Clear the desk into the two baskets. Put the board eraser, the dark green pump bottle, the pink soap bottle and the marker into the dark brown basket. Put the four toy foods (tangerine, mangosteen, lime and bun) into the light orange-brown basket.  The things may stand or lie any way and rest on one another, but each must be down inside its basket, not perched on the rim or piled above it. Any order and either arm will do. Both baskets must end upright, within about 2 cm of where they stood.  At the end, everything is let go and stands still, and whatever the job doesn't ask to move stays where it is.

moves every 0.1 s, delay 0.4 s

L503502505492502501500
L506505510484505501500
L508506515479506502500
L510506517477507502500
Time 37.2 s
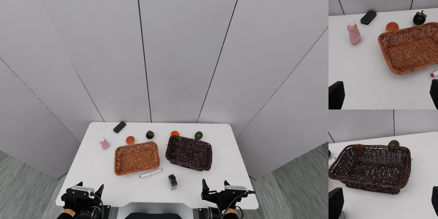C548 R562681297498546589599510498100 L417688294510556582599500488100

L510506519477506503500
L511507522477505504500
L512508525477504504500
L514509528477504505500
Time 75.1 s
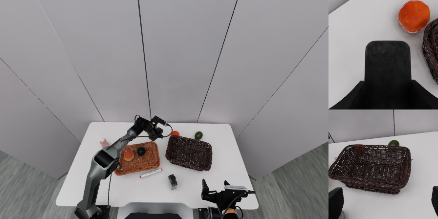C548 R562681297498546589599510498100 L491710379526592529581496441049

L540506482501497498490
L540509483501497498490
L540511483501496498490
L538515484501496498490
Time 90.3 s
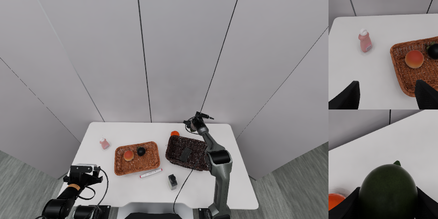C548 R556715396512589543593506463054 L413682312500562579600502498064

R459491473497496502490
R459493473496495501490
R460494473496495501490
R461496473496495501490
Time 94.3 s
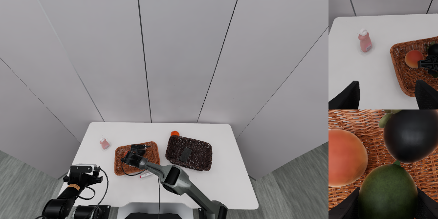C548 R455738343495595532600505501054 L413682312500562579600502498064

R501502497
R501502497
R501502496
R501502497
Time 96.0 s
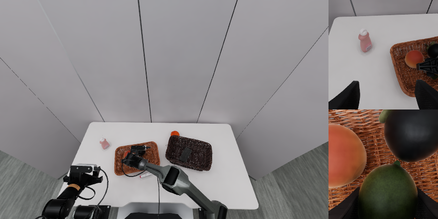C548 R455740343495595532600504502054 L413682312500562579600502498065

hold
R500499502
R500499502
R501486498
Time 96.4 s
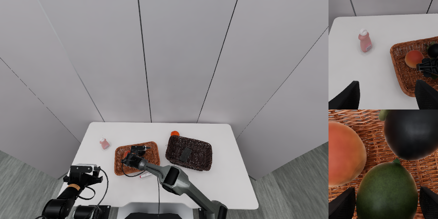C548 R455741342496595531600504502072 L413682312500562579600502498065

R502473494500499499500
R510456488499497498500
R518443484498496498500
R527439482496492499500
R535442481495490499500
R542450480494488499500
R546455481494488499500
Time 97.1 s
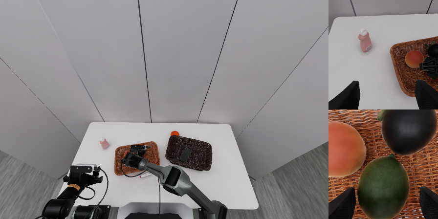C548 R457733340497595531600503503072 L413682312500562579600502498065

R544465484495489500500
R540473485496491500500
R537480485496492500500
R537484485496492500500
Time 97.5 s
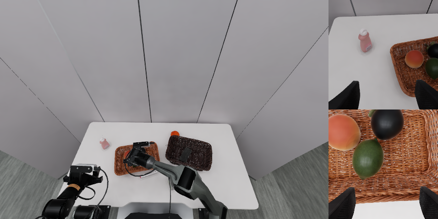C548 R467714333494596526599503514072 L413682312500562579600502498065

R538489484496493500500
R538492484496493500500
R538497484495494499500
R536501484495493499500
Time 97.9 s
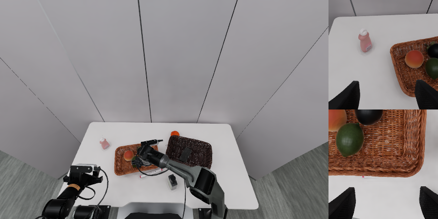C548 R480705328492598520597503524072 L413682312500562579600502498065

R535505484495494499500
R534508483494494499500
R531510484494495499500
R527510486495496499500
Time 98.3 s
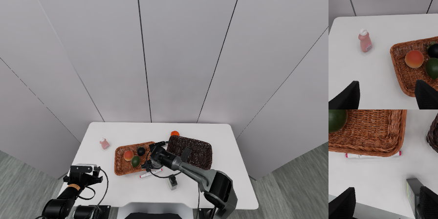C548 R494703322493599514595502531072 L413682312500562579600502498065

R519508490497498500500
R514506493498499500500
R511505495498500501500
R510505495498500501500
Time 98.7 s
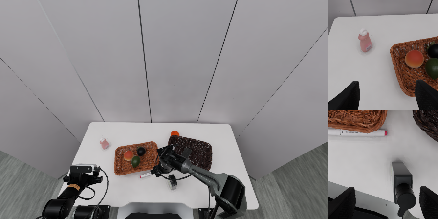C548 R506706315497600506593501536072 L413682312500562579600502498065

R508504496
R506503497499500501500
R505502498
R505502498499501501500
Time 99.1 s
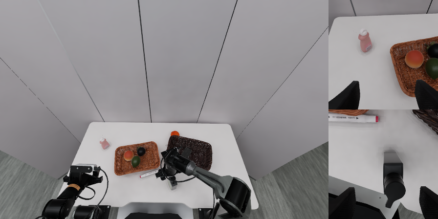C548 R512708312499600503593500538072 L413682312500562579600502498065

R506503498
R506503498499501500500
R503502499
hold
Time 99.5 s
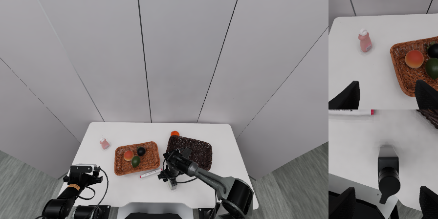C548 R515710311500600501593500538072 L413682312500562579600502498065

hold
hold
R499513500
R499527499501500502500
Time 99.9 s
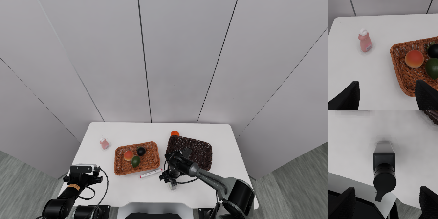C548 R516711310501600500593499537072 L413682312500562579600502498065

R498536499
R498537500
R497528502
R497523502
R498520502
R499519502
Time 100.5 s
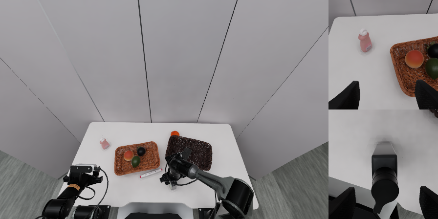C548 R517718309500600500593500537072 L413682312500562579600502498065

R499516502
R499513502
R499512502
R500511502
